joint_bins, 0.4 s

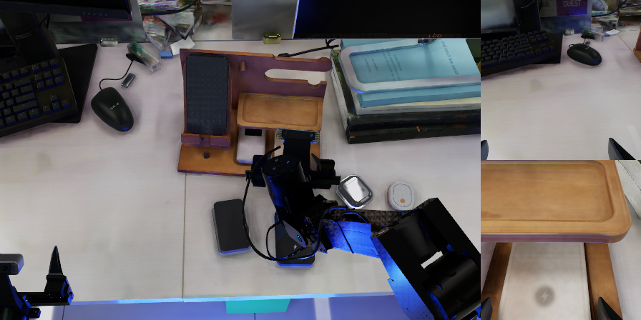R joints 33 113 55 24 32 20, 456 -130 22, 86 -8 -51, -10 -100 0, 77. L joints 1 4 4 -12 0 2, 239 305 123, 97 1 -25, -1 -100 -5, 88. Camera -14 -13 854, 49 -2 -87, -3 -100 1

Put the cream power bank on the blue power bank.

129 128 128 128 128 128 133 128 128 128 128 128 128 255
